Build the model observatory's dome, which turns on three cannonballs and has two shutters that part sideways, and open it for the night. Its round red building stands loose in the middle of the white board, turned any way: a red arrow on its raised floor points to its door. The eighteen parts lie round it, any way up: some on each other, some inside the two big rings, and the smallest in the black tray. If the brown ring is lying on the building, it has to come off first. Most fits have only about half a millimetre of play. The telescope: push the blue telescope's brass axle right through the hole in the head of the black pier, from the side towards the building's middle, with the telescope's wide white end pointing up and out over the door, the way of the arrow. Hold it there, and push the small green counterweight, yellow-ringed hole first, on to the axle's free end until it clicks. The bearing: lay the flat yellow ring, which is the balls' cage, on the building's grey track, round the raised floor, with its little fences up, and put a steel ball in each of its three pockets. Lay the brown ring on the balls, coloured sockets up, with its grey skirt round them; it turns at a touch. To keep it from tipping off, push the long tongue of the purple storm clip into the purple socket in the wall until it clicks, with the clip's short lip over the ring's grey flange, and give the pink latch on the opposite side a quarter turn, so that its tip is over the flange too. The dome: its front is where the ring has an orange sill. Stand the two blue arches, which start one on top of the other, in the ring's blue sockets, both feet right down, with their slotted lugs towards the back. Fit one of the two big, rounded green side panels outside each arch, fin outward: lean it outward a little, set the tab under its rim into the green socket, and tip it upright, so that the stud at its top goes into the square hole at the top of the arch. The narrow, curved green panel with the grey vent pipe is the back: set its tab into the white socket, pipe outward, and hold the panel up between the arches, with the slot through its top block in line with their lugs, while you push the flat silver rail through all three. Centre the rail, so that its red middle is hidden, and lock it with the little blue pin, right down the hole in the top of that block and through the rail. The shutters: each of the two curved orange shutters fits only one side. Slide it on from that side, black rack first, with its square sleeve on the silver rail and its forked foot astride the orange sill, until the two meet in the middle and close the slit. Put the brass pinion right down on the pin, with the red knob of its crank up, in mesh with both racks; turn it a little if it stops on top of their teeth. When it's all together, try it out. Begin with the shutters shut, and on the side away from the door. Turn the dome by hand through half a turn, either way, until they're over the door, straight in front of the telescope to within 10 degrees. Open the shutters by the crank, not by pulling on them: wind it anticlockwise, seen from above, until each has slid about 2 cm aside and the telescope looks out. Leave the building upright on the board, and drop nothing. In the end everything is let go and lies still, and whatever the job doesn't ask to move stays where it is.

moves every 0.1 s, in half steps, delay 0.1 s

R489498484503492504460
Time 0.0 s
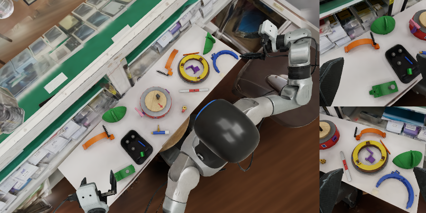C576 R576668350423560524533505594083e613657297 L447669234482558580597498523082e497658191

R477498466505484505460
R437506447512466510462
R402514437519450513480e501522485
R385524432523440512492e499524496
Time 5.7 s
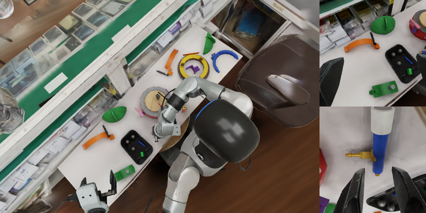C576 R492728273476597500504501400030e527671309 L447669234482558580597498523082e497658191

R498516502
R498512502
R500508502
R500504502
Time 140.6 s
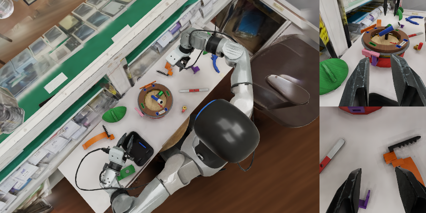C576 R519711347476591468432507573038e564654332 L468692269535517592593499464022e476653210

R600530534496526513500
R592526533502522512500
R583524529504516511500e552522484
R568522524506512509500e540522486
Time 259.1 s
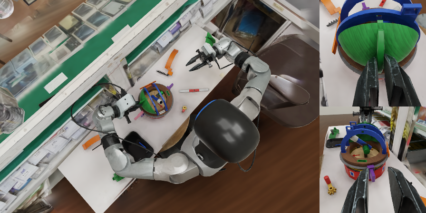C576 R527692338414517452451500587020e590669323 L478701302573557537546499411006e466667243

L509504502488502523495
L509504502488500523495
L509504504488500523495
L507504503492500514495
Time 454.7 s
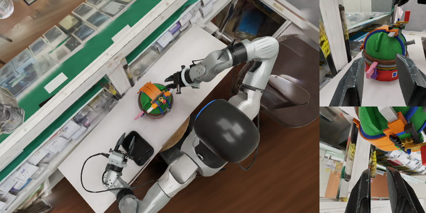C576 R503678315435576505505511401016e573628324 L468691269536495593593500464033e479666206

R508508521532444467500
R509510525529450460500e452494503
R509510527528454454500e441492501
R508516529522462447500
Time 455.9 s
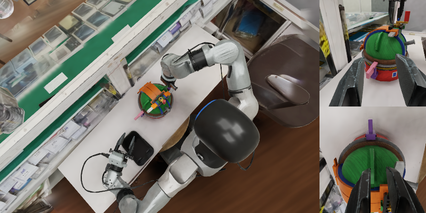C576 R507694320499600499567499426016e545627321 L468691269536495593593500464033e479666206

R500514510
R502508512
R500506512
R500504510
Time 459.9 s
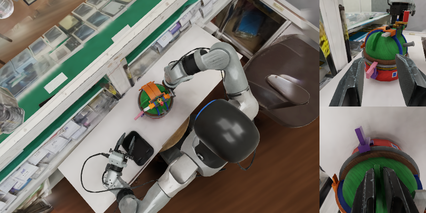C576 R509704317498600500540501408009e540626317 L468691269536495593593500464033e479666206

R512500465496548499500
R510500466498548498500
R510502466495548497500
R507504464495548497500e498502500
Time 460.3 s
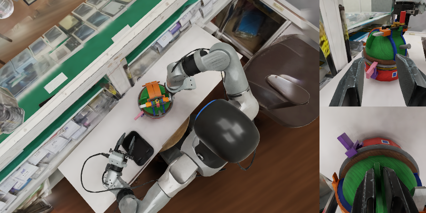C576 R510703313498600501512501401009e539625315 L468691269536495593593500464033e479666206

R505504464495548497500e500502502
R503502463496548499500
R501502461494548499500
R499502464496550499500
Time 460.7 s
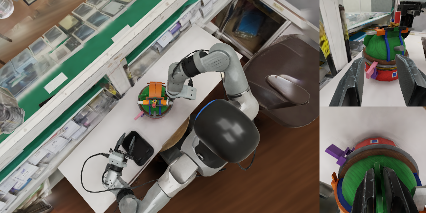C576 R510703307498600501484501401009e539625315 L468691269536495593593500464033e479666206

R498504466495550497500
R496502468495550497500
R494502471495550497500e494504499
R490502471496550499500e494506501
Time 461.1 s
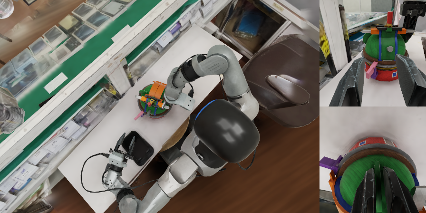C576 R508703302498600501457500410009e537623312 L468691269536495593593500464033e479666206

R488502468494550499500
R494502477496534499500
R494502481496530499500
R493502483498528498500
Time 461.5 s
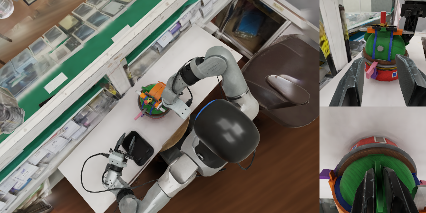C576 R506703299498600500435499424009e536624311 L468691269536495593593500464033e479666206

R492502481495528497500
R495500485496520499500
R496500489496516499500
R494500489498518498500
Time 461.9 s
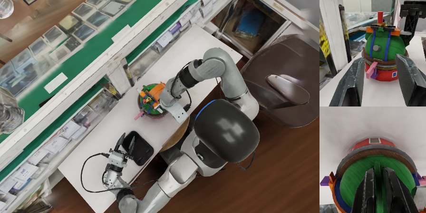C576 R504703297498600500425499434009e535624310 L468691269536495593593500464033e479666206

R493500487498520498500
R490500488498522500500
R492500489498520500500
R495500493498512498500e499508506
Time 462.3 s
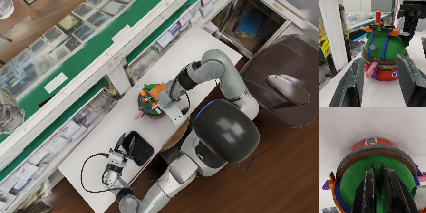C576 R503703296498600500418499443009e534624309 L468691269536495593593500464033e479666206

R499498494498506498500e502506510
R499500494
hold
hold
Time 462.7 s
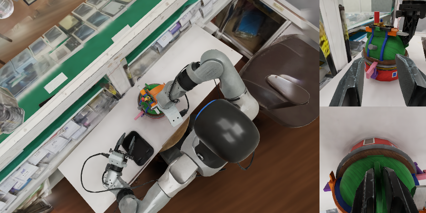C576 R502703295499600500416499446009e533624309 L468691269536495593593500464033e479666206

R504502497
hold
hold
R502500500500500500506
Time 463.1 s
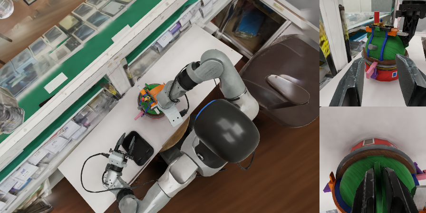C576 R502703295499600499416499446009e534625309 L468691269536495593593500464033e479666206

R500500500500500500506
hold
hold
R498490500
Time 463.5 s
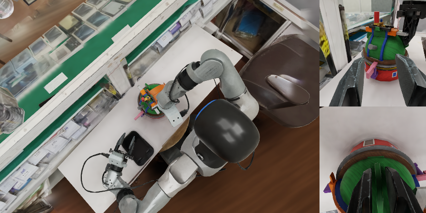C576 R502703295499600499416499446014e534624309 L468691269536495593593500464033e479666206

R498478500
R498460500
R498450500
R500464498
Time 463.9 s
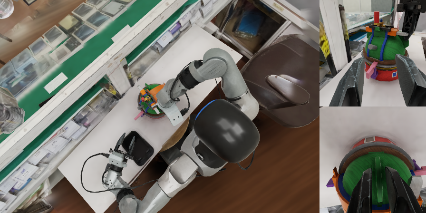C576 R502699296499600500416499446014e535623309 L468691269536495593593500464033e479666206

R501484496
R499496496
R498496498
R498496498
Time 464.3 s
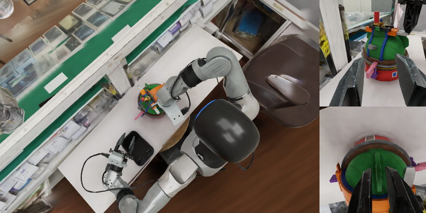C576 R503696295499600500416499446014e537621309 L468691269536495593593500464033e479666206

R498496498
hold
hold
hold
hold
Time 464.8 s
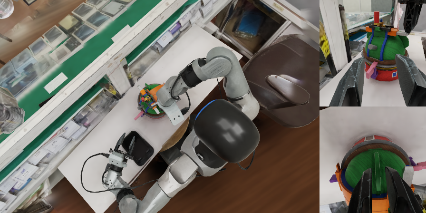C576 R502696295499600500416499446014e538621309 L468691269536495593593500464033e479666206

R495480505500498500500
R488458510498496502500
R471436528493492505500
R457426543489488506500
R445442564493488505500
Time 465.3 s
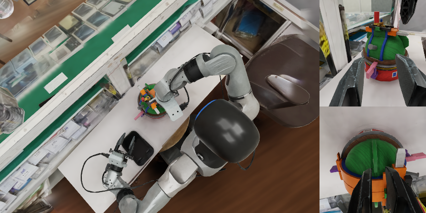C576 R499688298497600497417496445014e539621311 L468691269536495593593500464033e479666206

R440458579499488504500
R444490580504494501500e459566520
R452510577508498500500e453572509
R465524562510502498500
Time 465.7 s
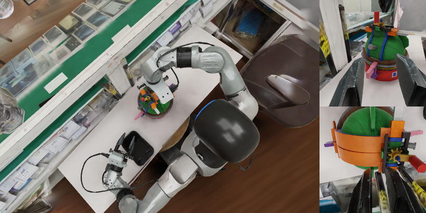C576 R490684311498600494419495441014e535630315 L468691269536495593593500464033e479666206

R473526552512502498500
R484524534510502498500
R488520525508502498500
R494510513
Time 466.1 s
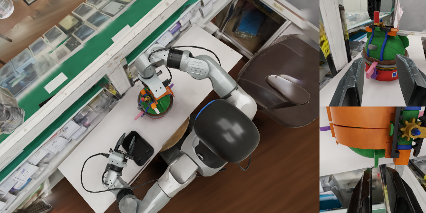C576 R486689319500600499419499442014e528640314 L468691269536495593593500464033e479666206

R497504507
hold
hold
hold
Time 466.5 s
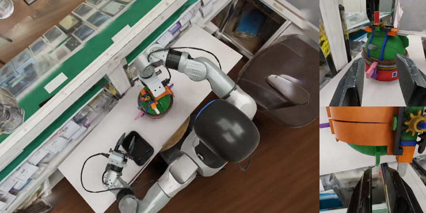C576 R485690320500600500418500442014e527642314 L468691269536495593593500464033e479666206

R500512500
R498522500
R500528500502498502500
R500526502
R502518500
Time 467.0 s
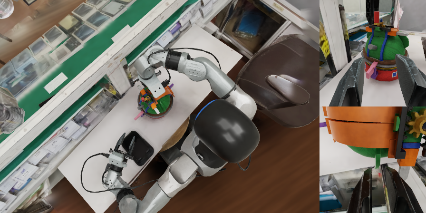C576 R485693320500600501419500442014e527643314 L468691269536495593593500464033e479666206

R498514500
R500516498
R500516500
R500514502
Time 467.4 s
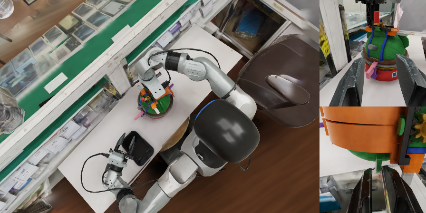C576 R485696320499600501419500441014e527643314 L468691269536495593593500464033e479666206

R500514500
R500512500
R502508498
R502506498
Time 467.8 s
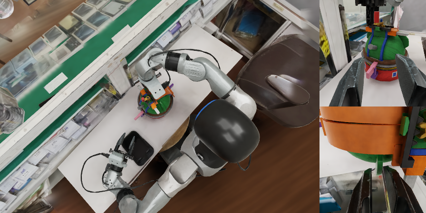C576 R485697320499600502419500441014e527644315 L468691269536495593593500464033e479666206

R502504500
hold
R500502500500500500495
R500502500500500500495
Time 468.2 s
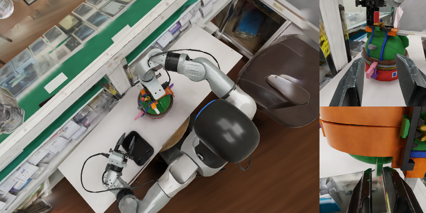C576 R485698320499600502419500441013e527644314 L468691269536495593593500464033e479666206

hold
hold
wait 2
R507500503500516500500
R514502508500530498500
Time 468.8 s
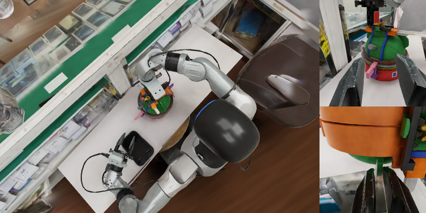C576 R485698320499600501418500442009e528643315 L468691269536495593593500464033e479666206

R518500507500540498500
R515500505498542500500
R517500503498544502500
R516500501498544500500
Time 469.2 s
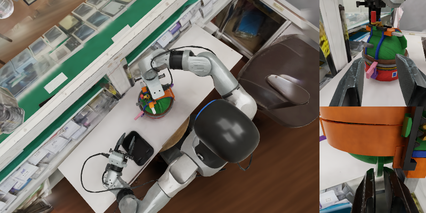C576 R488698322500600502407501462009e531639317 L468691269536495593593500464033e479666206

R518500499498544500500
R518500499498544500500
R518500499498544500500
R520500498498544500500
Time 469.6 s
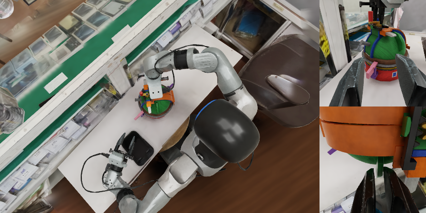C576 R492698322500600502401500488009e535635318 L468691269536495593593500464033e479666206

R520500496498544500500e518492509
R519500494498544500500e518494509
R517498491498544502500
R516498489498544502500
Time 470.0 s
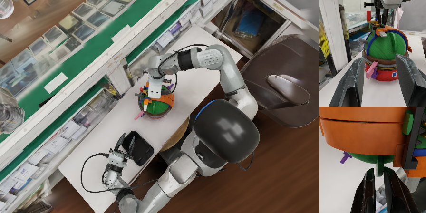C576 R495698323500600501401500515009e538633320 L468691269536495593593500464033e479666206

R516496489498544502500
R516498489498544500500
R516498487498544500500
R514498487498544500500
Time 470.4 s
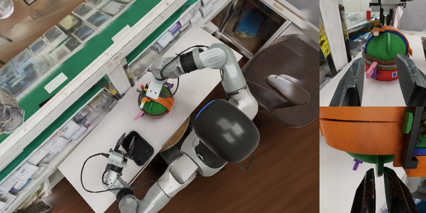C576 R499699322500600501409500541009e539631319 L468691269536495593593500464033e479666206

R508496488498528502500
R508496488498524502500
R506496489498524502500
R506496489498526500500
